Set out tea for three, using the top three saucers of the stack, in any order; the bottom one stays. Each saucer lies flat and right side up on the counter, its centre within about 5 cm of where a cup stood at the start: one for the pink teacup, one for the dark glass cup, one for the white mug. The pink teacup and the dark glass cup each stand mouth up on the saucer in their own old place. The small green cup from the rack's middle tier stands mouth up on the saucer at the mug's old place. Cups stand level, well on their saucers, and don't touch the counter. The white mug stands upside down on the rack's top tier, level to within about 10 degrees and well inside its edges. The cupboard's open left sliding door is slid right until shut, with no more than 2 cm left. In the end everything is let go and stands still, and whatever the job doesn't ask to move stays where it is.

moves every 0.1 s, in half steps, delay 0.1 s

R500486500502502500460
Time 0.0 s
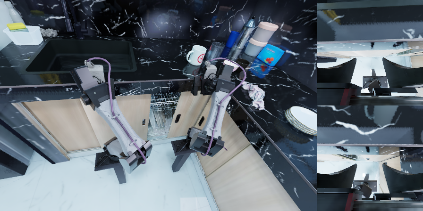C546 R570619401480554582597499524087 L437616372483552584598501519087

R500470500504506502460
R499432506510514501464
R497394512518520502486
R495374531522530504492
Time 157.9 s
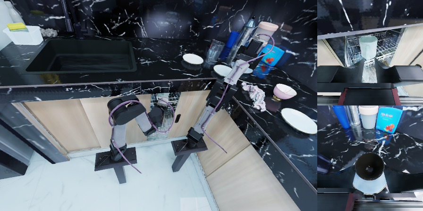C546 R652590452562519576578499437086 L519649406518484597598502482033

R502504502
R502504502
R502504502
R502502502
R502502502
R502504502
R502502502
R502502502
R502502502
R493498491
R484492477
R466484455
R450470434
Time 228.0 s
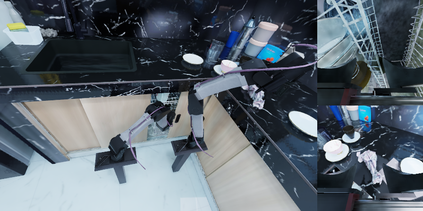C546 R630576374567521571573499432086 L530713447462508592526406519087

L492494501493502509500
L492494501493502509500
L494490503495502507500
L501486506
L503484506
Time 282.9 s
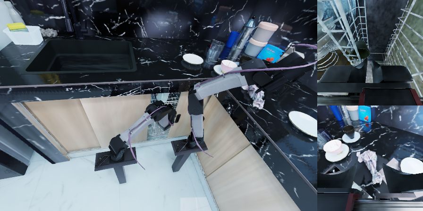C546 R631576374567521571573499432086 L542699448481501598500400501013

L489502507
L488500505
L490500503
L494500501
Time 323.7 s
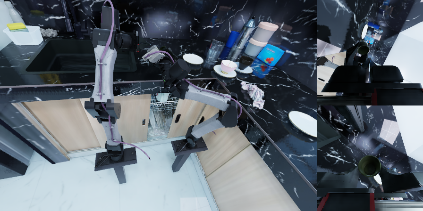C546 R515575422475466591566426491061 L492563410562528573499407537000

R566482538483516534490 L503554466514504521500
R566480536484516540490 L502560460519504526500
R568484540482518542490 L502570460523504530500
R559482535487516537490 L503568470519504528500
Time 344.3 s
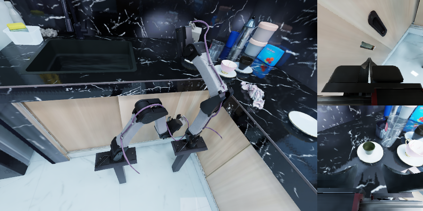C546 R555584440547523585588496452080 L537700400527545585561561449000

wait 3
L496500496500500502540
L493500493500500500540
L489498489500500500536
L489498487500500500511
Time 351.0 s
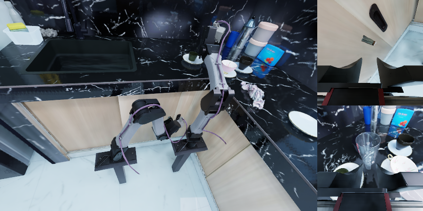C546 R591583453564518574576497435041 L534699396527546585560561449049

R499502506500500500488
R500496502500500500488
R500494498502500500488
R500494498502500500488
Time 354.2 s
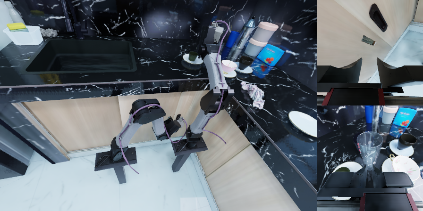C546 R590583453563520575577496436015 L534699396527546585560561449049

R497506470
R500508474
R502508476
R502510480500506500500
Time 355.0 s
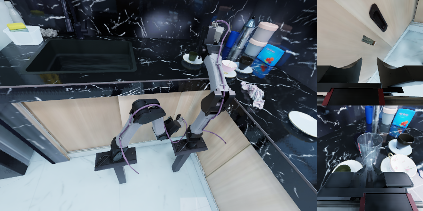C546 R589582450562519576578496437015 L534699396527546585560561449049

R505510487500506500525
R502512498498504500516
R497520508
R495524514494498501500
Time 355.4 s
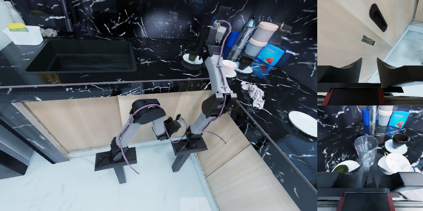C546 R590580447565516574575498434040 L534699396527546585560561449049

R495520514494498501500
R495516513494498501500
R495508511
R497504506
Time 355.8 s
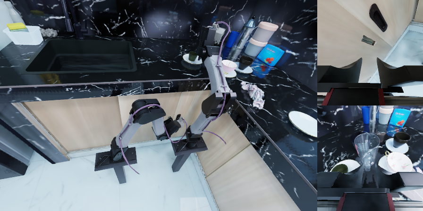C546 R590582447565518574575497434040 L534699396527546585560561449049

R498498502
R498494500
R498494500
R498492500
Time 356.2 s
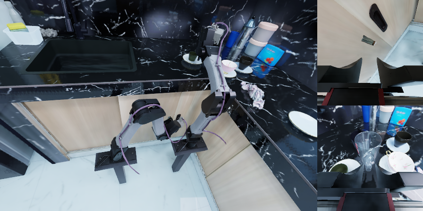C546 R590584448565519573575495434040 L534699396527546585560561449049

R498492500
R500492500
R500496500
hold
hold
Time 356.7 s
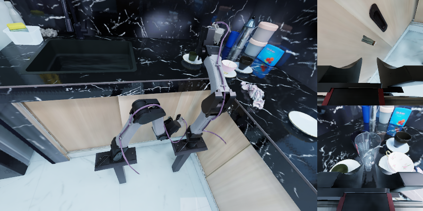C546 R590583448565519573575496434040 L534699396527546585560561449049

R493496493
R487494485
R475486472
R472478458
R478468458501504492500
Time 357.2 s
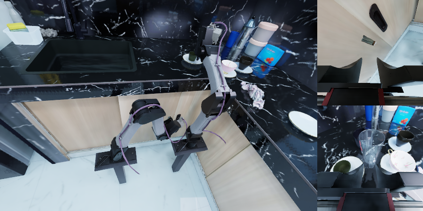C546 R585584447562521575578494437040 L534699396527546585560561449049

R486464461501506486500
R491458467491504473460
R493458470482502461460
R494458478478502454482
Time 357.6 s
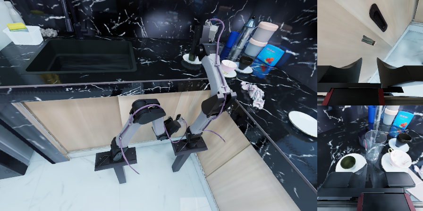C546 R580579444561518577579489440009 L534699396527546585560561449049

R493468489471502448500
R492474497467502447500
R494472497467502445500
R498470500469502445500
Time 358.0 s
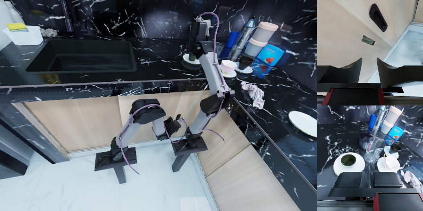C546 R576574444561513578576465445000 L534699396527546585560561449049

R502470502467502445500
R507476509465504443500
R510482517465504445500
R515488527461504445500
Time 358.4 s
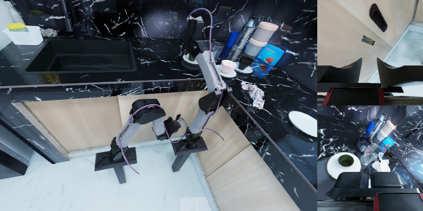C546 R575569446562507578566442453000 L534699396527546585560561449049

R517494535459502444500
R522496546461502445500
R531496551461502445500
R532502559459502446500
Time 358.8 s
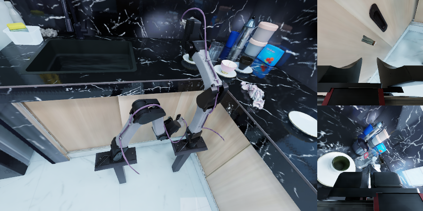C546 R576567452564504577549421463000 L534699396527546585560561449049

R530504567459500446500
R533504575459498448500
R539502577459498450500
R543504578465498453500
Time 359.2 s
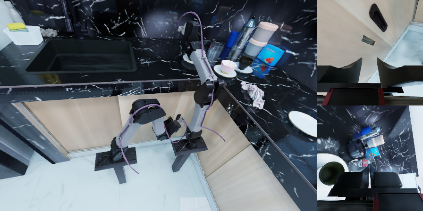C546 R581569464565502576528406479000 L534699396527546585560561449049

R545506576470498459500
R540506563473498464500
R537506555479496472500
R532502545486496479500
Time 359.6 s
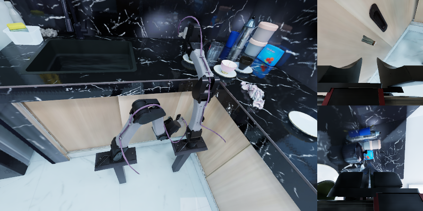C546 R586571474565501576511401492000 L534699396527546585560561449049

R532500537488498483500
R527502534491498487500
R523504530493498489500
R520504524495500490500
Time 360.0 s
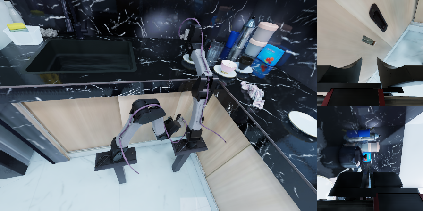C546 R591572481564501577503400499000 L534699396527545585560561449049

R520502520495500490500
R520502518495500492500
R522502516497500492500
R522502516497500494500
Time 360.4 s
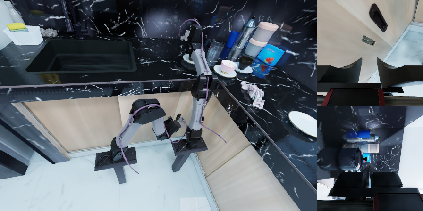C546 R592572484564501577500400501000 L534699396527545585560561449049

R520504516495502494500
R515506513495502494500
R513508509495502494500
R511506505496502496500
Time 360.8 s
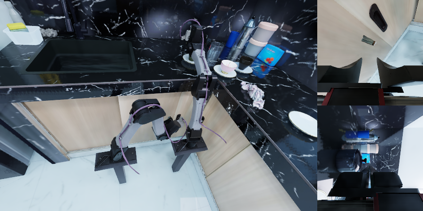C546 R594572486564499577499400500000 L534699396527545585560561449049

R513506505
R513506505
R513506505
R510506503
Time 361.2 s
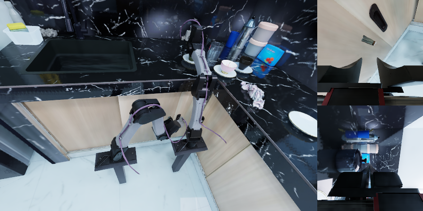C546 R594572486564500577498400501000 L534699396527545585560561449049

R504502504
hold
hold
hold
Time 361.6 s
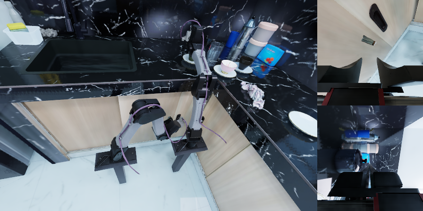C546 R595573486564500577497400502000 L534699396527545585560561449049

hold
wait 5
R506506503
R511510511
R522518520498500500500
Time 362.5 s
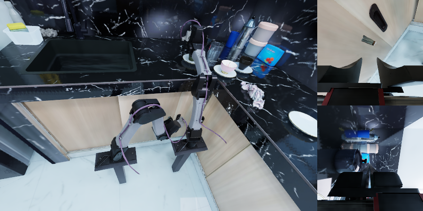C546 R595573486564500577497400502000 L534699396527545585560561449049

R525524528
R521520526
R516512523500498502500
R514504519
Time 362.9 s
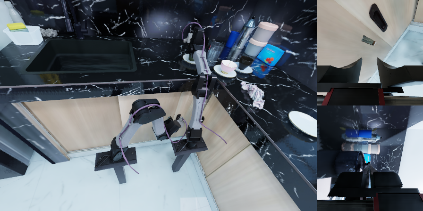C546 R599577490565502576497400504000 L534699396527545585560561449049

R513502515
R511504513
R509506515
R509508515
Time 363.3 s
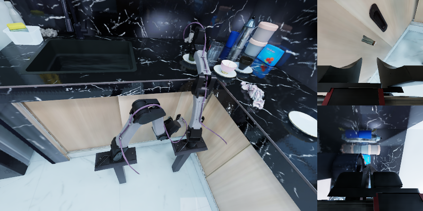C546 R602576492564501576497400504000 L534699396527545585560561449049

R507506511
R507506509500498502500
R507504509
R507502507
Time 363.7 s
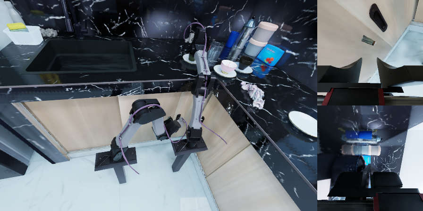C546 R603577494564501577497400504000 L534699396527545585560561449049

R505504506
R500506504
R498504502
R498504502
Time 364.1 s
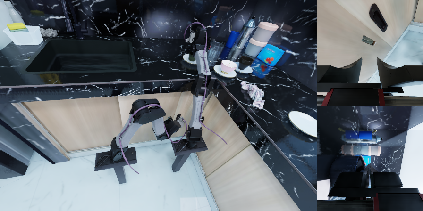C546 R604577494564501577497400504000 L534699396527545585560561449049

R498506502
R498506502
R500506502
R500506502
R500504502
R500504502
R500504502
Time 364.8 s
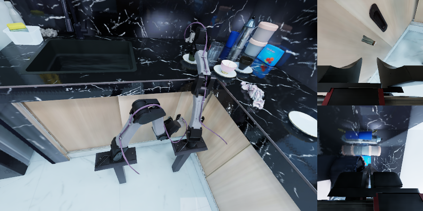C546 R604577495564501577498400503000 L534699396527545585560561449049

R500504502
R502504504
R504504504
R507502505
R511500505
R508496503
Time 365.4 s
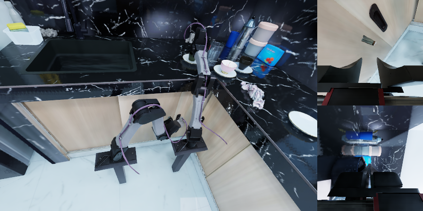C546 R604578495564502577498400504000 L534699396527545585560561449049

R506492499
R506492495502502500500
R505492493
R509492489502504500500
R511492485500506500500
R510492481500510500500
R510490477500512502500
R510490473500514502500
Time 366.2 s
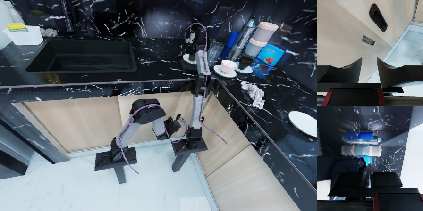C546 R605579496564502577498400504000 L534699396527545585560561449049

R509488471500514502500
R507488471502516502500
R505486469502516502500
R503486472502514502500
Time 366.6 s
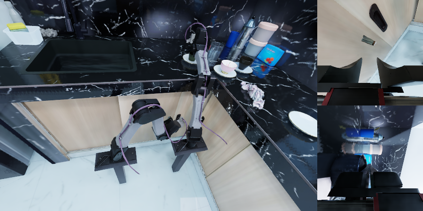C546 R606579494566504575499400506000 L534699396527545585560561449049

R504486476502512502500
R502484480504510500500
R502484482504508500500
R501484484504508500500
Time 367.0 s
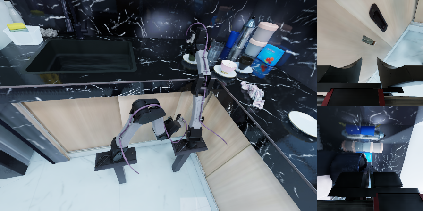C546 R607579492569505572500400507000 L534699396527545585560561449049

R501484484504508500500
R501484486504506500500
R499488490
R497492494
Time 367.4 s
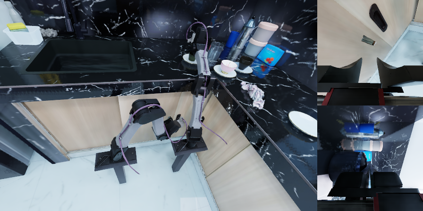C546 R607578491571504570500400506000 L534699396527545585560561449049

R498494496
R498496498
hold
hold
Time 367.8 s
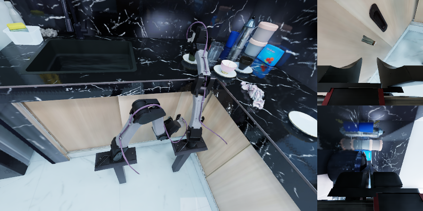C546 R607577490572503569500400505000 L533699396527545585560561449049

R496498502
R496498502
R494500505502496500500
R495506509
R493508511
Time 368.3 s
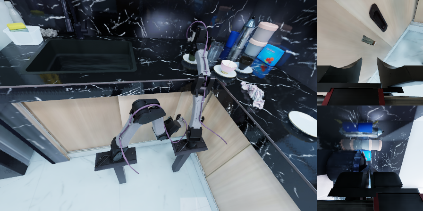C546 R607576490572502570500400504000 L533699396527545585560561449049

R491512513498496498500
R491512515498494498500
R493514515496494498500
R496518516494496497500
